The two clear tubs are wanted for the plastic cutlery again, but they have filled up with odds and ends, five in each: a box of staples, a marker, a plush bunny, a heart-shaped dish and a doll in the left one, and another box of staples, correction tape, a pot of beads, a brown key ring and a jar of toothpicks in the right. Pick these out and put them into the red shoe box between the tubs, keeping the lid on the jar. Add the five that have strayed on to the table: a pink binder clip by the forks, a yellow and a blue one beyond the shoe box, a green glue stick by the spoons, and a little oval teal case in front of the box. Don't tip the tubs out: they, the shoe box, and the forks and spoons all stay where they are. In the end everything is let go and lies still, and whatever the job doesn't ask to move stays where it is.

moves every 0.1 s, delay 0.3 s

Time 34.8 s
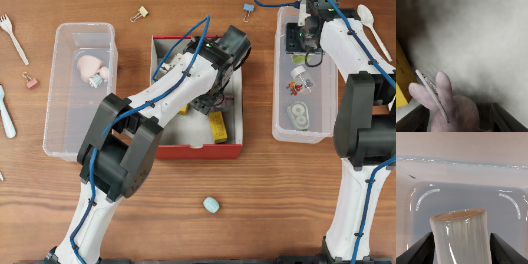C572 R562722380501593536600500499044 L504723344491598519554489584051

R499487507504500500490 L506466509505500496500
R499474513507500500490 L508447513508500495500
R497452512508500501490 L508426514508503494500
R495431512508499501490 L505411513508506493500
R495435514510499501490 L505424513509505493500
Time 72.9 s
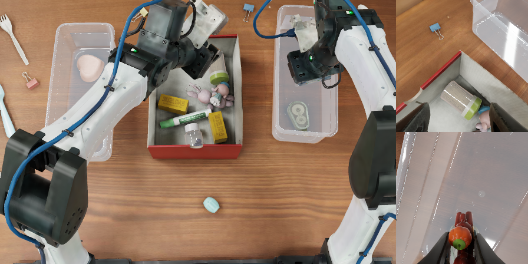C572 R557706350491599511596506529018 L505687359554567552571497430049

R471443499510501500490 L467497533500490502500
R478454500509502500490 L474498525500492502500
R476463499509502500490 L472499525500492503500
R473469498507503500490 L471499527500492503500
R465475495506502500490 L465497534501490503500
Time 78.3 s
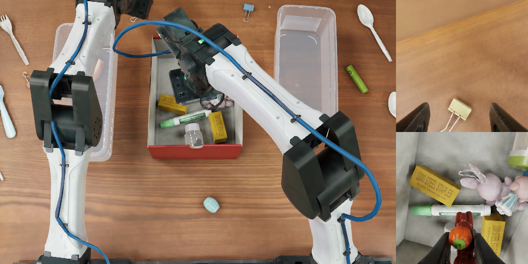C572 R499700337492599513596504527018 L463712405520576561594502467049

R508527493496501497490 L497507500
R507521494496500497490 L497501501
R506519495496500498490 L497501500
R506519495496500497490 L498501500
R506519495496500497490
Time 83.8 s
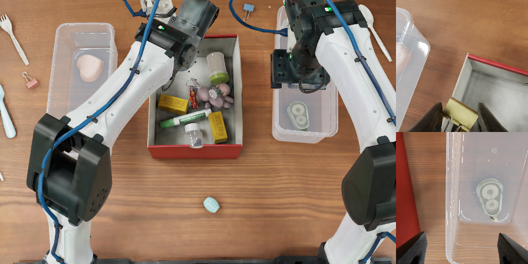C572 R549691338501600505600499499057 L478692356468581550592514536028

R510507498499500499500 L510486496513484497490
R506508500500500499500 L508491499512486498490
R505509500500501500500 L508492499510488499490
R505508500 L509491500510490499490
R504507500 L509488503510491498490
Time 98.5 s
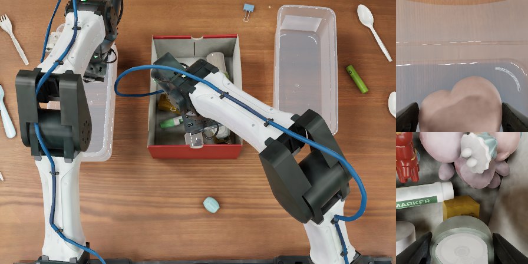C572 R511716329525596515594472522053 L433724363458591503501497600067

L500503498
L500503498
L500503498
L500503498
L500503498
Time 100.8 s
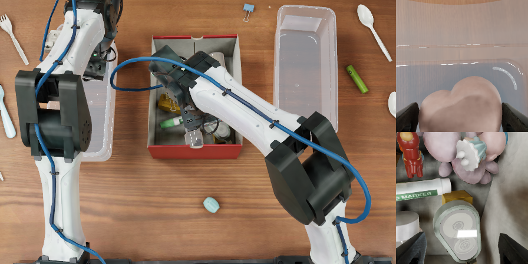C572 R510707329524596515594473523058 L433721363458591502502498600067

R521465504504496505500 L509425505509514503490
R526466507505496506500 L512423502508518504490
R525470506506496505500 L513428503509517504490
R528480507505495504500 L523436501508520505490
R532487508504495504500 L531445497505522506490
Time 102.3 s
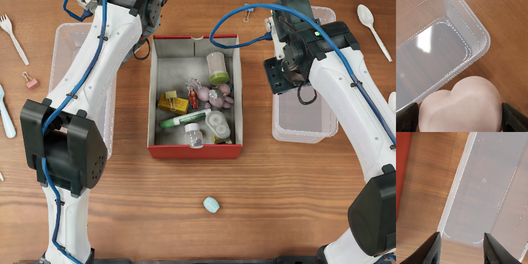C572 R548688342510596526595483526034 L461689361462587531560498580067

R531488520505493504500 L543475495507520503490
R532487521506493504500 L542479495507521503490
R532486522506493504500 L538489495506521504490
R533486522506493504500 L535496494505522505490
R533486522506492504500 L525501495504520504490
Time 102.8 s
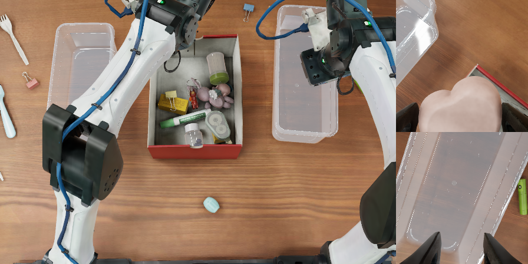C572 R565689347506596527595486529034 L478690360468585542579499562067

R533486520506493504500 L517502495504518504490
R533487519506493504500 L509493496504513502490
R533488518505493504500 L507484496504510501490
R530497515504493504500 L508475498505507499490
R528505513503493504500 L509471499506504497490
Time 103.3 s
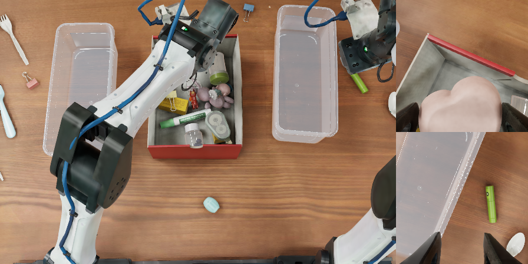C572 R582688354501595530594489532034 L488701360474583549591503542067

R519516509502493505500 L509470499506503497490
R513519509502494505500 L509471499506503496490
R505512507503495504500 L509472499505503496490
R500514504503495504500 L508472499505502497490
R497516503503496503500 L507475499505502497490
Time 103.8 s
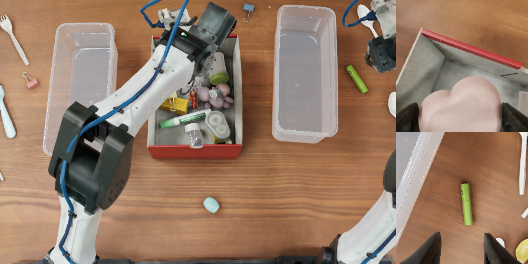C572 R595693357495596529593494535034 L487703359475583549593506537067

R497518501501497503500 L506483500503501498490
R496516500500498503500 L502492500
R497511500501498503500 L501498501
R497508500501499503500 L501499502
R497507501501499503500 L501499502
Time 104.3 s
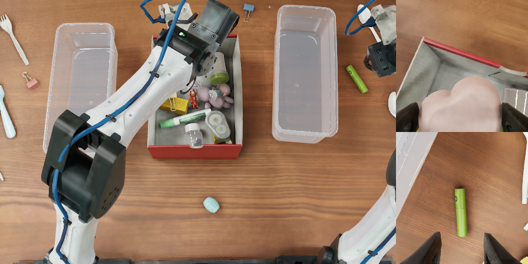C572 R597702359492595531592495539034 L489696359479582554594502535067

R497508501501499503500 L501499502
R497509501501499503500
R497509500
R497506500
R497502500
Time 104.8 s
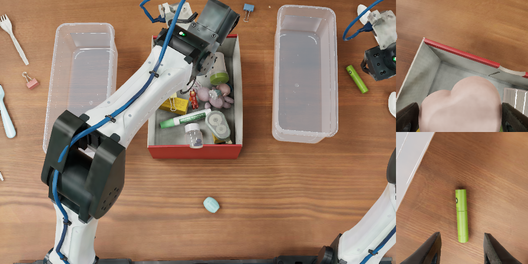C572 R597705359491594532592496540034 L489696359479582554594501535067

R497500501 L500502500
R497500501 L500502500
R497500501 L500502500
R497500501 L500503500
R498499501 L500503500
L500503500
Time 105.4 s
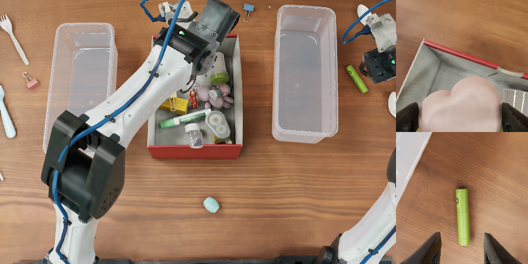C572 R597708358490594532592497540034 L490695359479581554594501535067

L500502500
L500502500
L500502500
L500502500
L500502500
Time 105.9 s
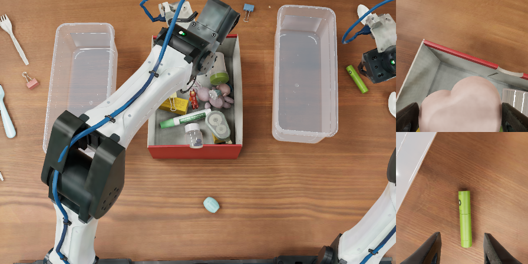C572 R596708359488594532592498540034 L490695359479581554594501535067

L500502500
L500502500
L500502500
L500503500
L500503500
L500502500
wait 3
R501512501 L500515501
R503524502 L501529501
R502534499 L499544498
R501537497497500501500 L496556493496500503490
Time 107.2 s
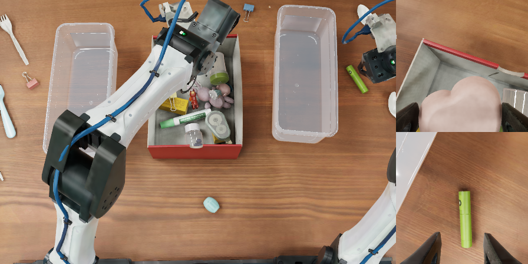C572 R596708359488594532592498540034 L490695359479582554594501535067

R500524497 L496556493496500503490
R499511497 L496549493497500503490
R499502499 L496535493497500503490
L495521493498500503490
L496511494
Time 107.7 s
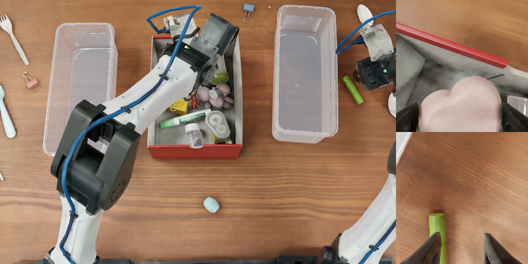C572 R597719359488594533592498540034 L491708362480580556594499535067

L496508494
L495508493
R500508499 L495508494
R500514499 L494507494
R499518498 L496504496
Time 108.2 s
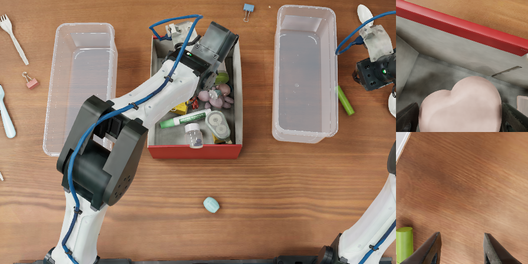C572 R597719359488594532592498540034 L491715361480581555594500535067

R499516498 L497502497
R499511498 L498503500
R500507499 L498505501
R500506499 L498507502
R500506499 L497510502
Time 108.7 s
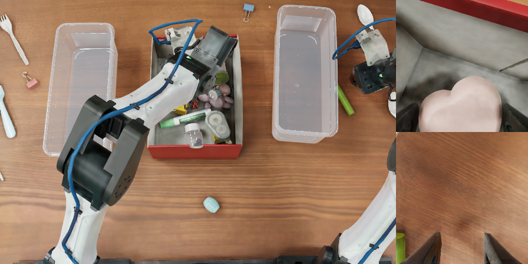C572 R597723359488594533592497540034 L490718360478581554594502535067

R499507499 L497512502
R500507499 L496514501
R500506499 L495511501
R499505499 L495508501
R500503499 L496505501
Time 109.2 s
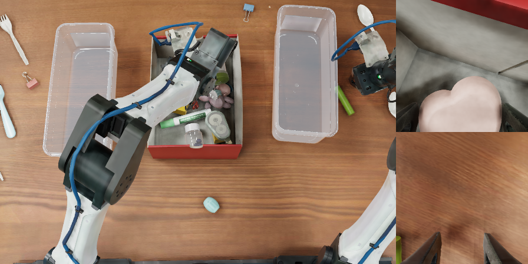C572 R597725359488594533592497540034 L491720361479580556594500535067

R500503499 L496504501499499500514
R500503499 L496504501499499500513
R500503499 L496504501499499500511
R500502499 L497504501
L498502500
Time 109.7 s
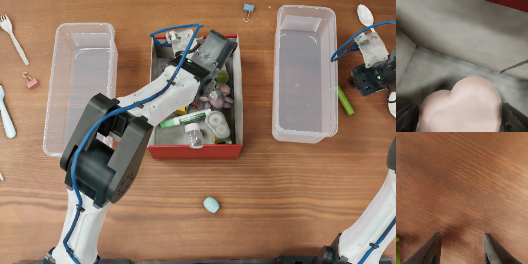C572 R597726359488594533592497540034 L491721361479581555594501535073

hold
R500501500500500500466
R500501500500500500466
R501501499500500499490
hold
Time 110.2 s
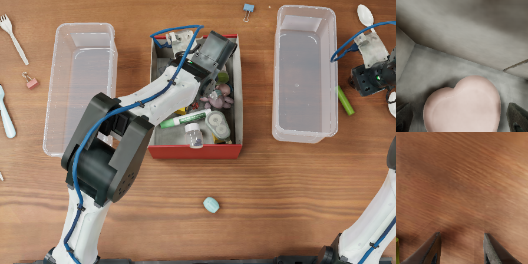C572 R597726359488594532592498540034 L491722360478581555594501535079

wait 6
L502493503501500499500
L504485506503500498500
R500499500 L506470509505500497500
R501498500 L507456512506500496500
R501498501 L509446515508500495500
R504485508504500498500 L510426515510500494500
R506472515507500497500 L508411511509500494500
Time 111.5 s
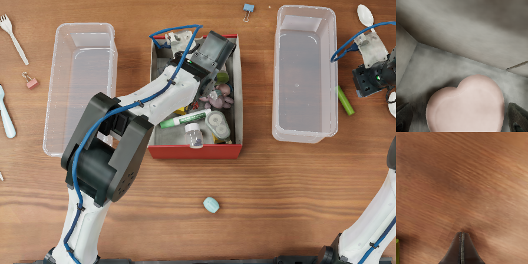C572 R597726359488594533591498540000 L490722360478581554593502535079

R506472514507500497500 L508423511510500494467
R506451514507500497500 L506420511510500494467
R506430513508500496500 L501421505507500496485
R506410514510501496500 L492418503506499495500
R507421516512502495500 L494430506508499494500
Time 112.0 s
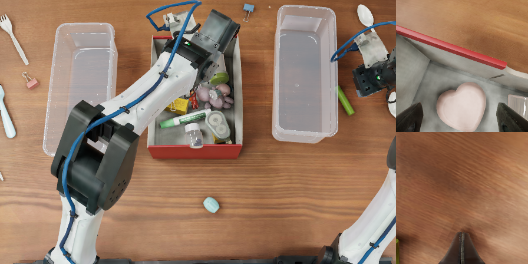C572 R597726359488594532591498541000 L491705361479581555594501535054

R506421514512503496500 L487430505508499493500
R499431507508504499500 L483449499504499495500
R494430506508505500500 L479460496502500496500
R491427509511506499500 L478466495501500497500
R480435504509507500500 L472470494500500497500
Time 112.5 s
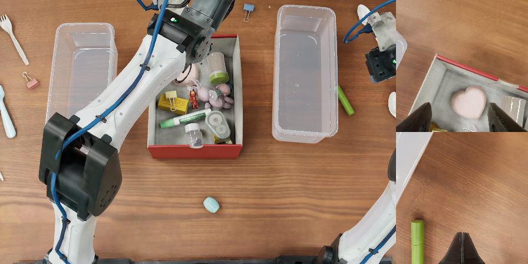C572 R597707360488593534592497540000 L486687360478582553593500538047

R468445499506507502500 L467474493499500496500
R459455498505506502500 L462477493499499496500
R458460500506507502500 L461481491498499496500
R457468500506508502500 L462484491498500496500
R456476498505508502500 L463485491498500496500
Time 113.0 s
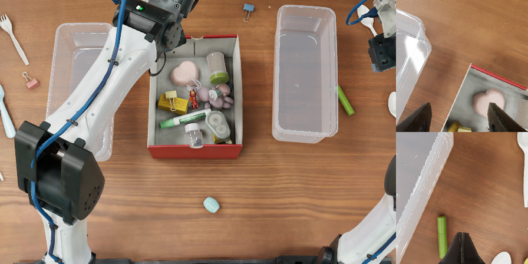C572 R591692359488592537594498535000 L473682359478585548591500542047

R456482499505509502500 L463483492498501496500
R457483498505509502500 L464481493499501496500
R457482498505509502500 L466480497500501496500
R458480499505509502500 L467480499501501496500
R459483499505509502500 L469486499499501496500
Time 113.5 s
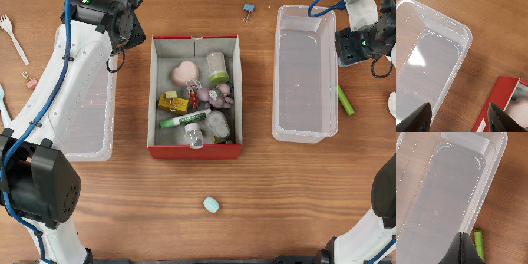C572 R573687359487591540595500530000 L455681357478589541588500547047

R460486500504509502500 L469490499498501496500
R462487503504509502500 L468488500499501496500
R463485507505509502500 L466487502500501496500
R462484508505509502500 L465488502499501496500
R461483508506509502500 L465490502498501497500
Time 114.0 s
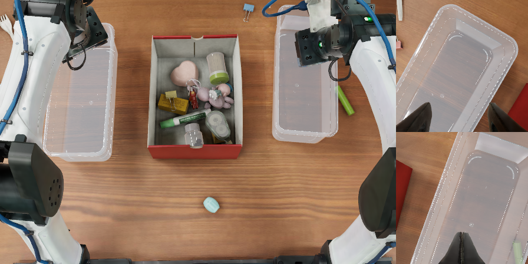C572 R554688359487590541597502526000 L438682355481592533586499552047

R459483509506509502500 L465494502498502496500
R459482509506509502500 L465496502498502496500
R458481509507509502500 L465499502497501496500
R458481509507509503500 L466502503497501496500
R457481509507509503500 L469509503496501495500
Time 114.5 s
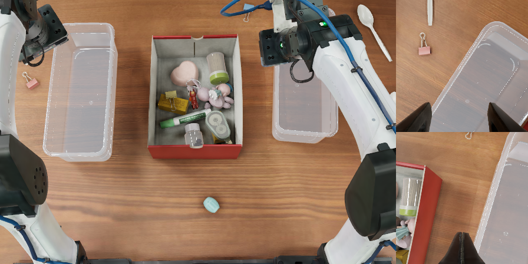C572 R539688359488589543598503521000 L423680353483595528583499555047

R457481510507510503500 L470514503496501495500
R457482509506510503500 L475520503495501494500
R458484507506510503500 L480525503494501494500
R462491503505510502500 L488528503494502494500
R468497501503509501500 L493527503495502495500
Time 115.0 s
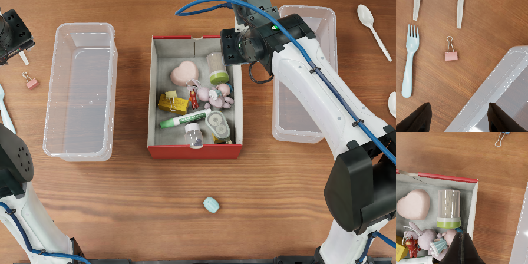C572 R519688360489588546599505516000 L405686351488598517580500560047

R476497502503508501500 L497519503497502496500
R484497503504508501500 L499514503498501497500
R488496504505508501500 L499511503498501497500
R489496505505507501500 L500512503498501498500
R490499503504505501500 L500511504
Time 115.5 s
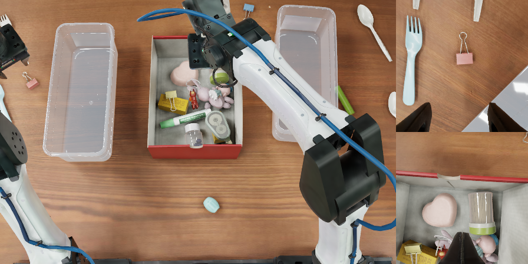C572 R506691359491588546599505510000 L400699349494600506580501560047

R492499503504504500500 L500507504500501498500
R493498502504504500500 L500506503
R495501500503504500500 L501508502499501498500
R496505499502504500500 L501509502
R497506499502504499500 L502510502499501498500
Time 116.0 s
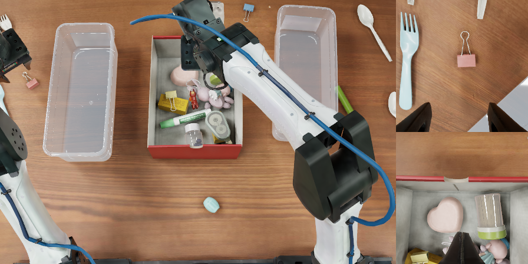C572 R503694359492587549600506505000 L400703349496600503579501561047

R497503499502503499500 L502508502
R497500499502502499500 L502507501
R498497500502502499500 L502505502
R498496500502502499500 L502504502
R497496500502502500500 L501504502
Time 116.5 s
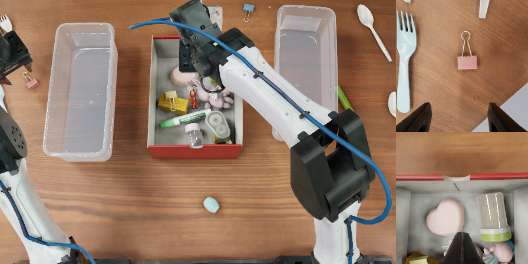C572 R502697359493587549600506502000 L399706349497600501579501561047

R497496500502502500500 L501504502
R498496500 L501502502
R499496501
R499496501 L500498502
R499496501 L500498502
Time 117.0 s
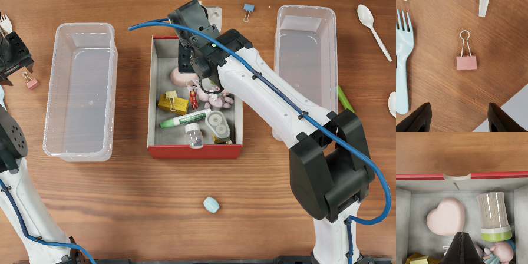C572 R502697359494586550600506502000 L400707349498600500580501561047

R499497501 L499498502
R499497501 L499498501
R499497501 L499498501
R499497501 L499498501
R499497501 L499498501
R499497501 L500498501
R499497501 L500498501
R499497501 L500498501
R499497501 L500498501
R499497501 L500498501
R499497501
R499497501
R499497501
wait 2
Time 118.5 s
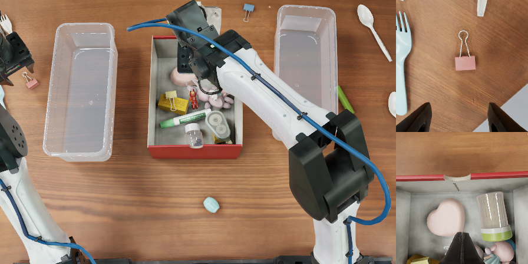C572 R502697359495586551600505501000 L400707349499600501580501560047

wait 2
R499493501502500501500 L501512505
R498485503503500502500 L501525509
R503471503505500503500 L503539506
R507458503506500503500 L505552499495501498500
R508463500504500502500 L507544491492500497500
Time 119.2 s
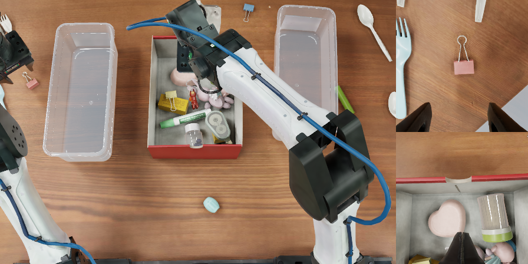C572 R502696360495586551600506501000 L399708351498600504580500560047

R520468497504498501500 L507540488492500497500
R532477492503496499500 L507537490494500498500
R545488489501495498500 L506530490495500498500
R549495489501494497500 L507524487494500498500
R547502488500492497534 L507518488494500498500
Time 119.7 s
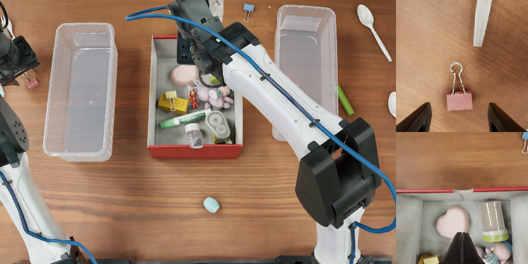C572 R503686360492583555600508502000 L398719355497600505580499560047

R545505486500491497534 L507514489495500498500
R544505486500490497519 L506514490495500498500
R543504485500490497500 L506514490495500498500
R542504485500490497500 L506511492496500499460
R541505485501489497500 L505509494497500499460
